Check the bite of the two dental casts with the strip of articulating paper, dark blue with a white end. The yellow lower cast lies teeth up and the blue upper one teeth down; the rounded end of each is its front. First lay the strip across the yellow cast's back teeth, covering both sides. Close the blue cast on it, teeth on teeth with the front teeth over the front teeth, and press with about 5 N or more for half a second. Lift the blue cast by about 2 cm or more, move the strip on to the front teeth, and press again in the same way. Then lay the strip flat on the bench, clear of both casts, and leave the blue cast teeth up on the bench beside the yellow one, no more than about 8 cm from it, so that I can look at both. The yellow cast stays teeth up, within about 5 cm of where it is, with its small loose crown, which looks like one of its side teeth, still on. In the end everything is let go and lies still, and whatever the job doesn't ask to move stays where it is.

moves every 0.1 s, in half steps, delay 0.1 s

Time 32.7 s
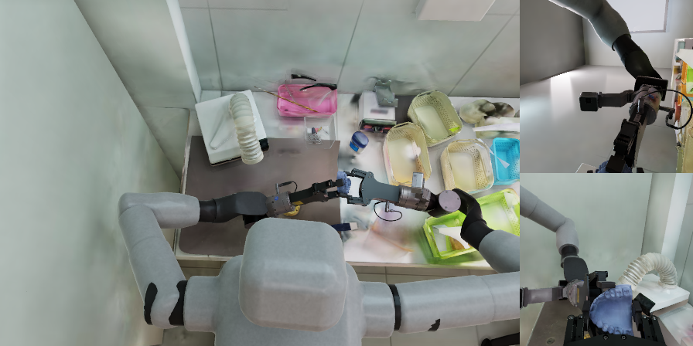C569 R551746335402493519519495598053e639701266 L553746335591461515540592497055e423735314

hold
hold
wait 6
L500500500501498502517
L500500500501500502517
L499502498500500500515
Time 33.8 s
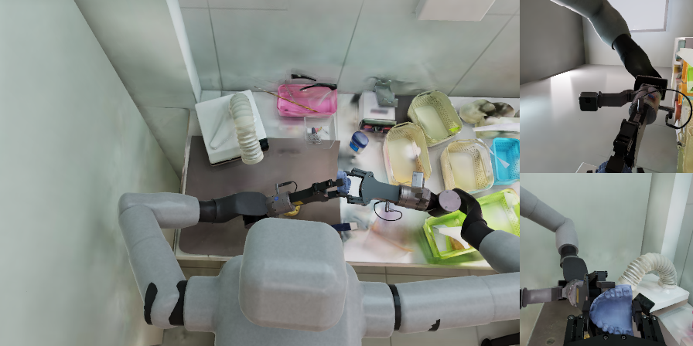C569 R551745335402493519519494598053e639701266 L553746335591462515539592497061e423735314

R502504501
R502504501
R502504501
R502504501
R502504499
R502502499
L481508497
L461516494
R498516499499496490490 L433530490
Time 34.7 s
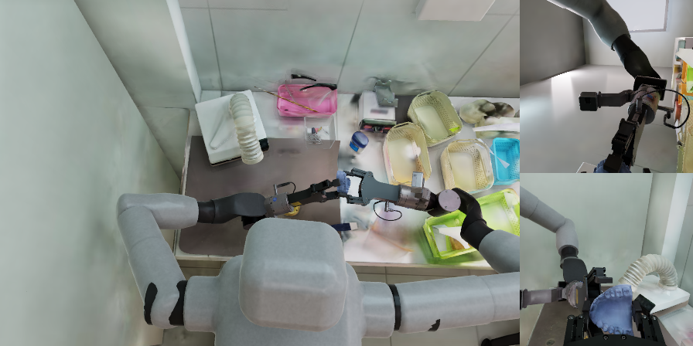C569 R551745335402492519519494598053e639701266 L551747334591461515540592498070e421735313

R492528500498494480490 L417536486
R487540504497492468490 L409542488
R480550504495490460490 L411540488
R478554504496488457490 L429532491e458496460
R476554505498486455490 L446526494e467502466
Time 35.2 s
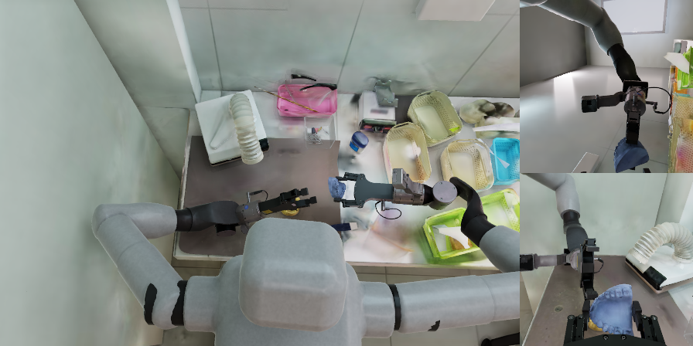C569 R548757335403520511510495599053e639700267 L531755330591461514540592498070e410733306

R476556503497486453490 L471512500
R476554503495486454490 L490504501
R474556503496486455490
R474556503498486455490
R473558499495486454490e478506569
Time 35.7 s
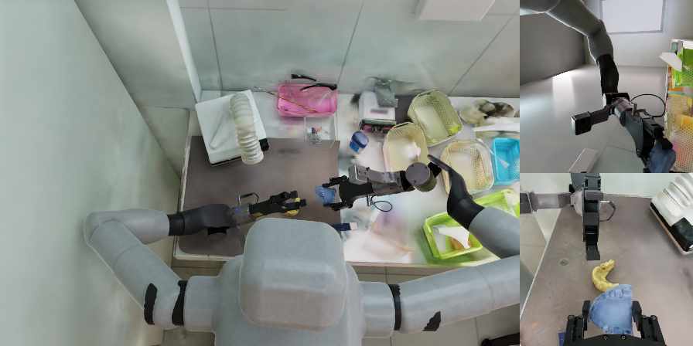C569 R543774335420559498497499600053e637699278 L526758330591461515539592498070e407733302

R473558499495484454490e468508578
R472554497495486460490
R477552498496486464490
R486552502498492478490 Le497506490
R492554500499496490490 Le497508488
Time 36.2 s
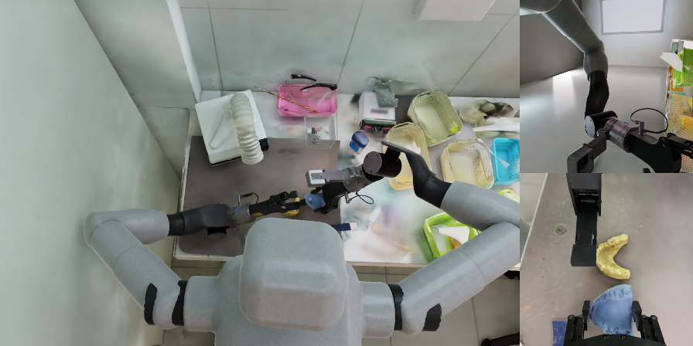C569 R538788335447584488486505599053e629700295 L526758330591461515539592498070e407733302

R501546498
R501532496
R501522498
R501518498
R501510498
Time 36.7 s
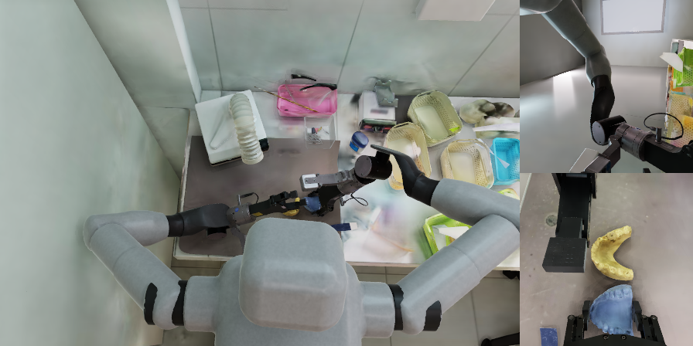C569 R538796335450585487486506599053e626702299 L526757330591461515540592498070e406734301

R502506499
hold
hold
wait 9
R502502499499500498514
R502502499499500498511
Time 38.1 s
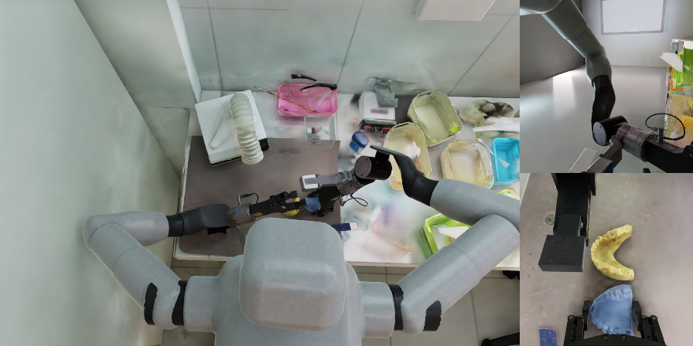C569 R538797335450585487486506599053e626703300 L526758330591461515539592498070e406734301

R502502499500500500510
hold
hold
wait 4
R509484502
R518468505
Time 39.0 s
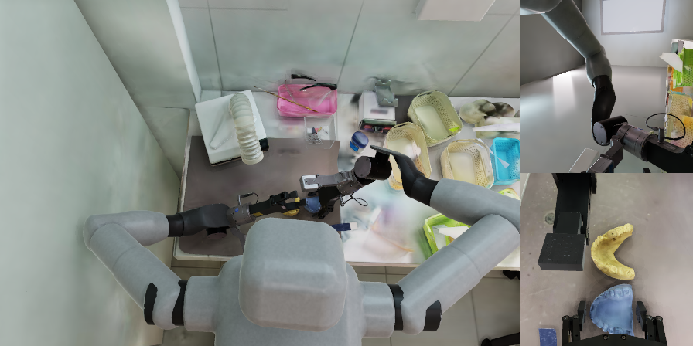C569 R538797335450585487486506599063e626703300 L526758330591461515539592498070e406734301

R527450509
R530442512
R537432514
R541426513
R535436513
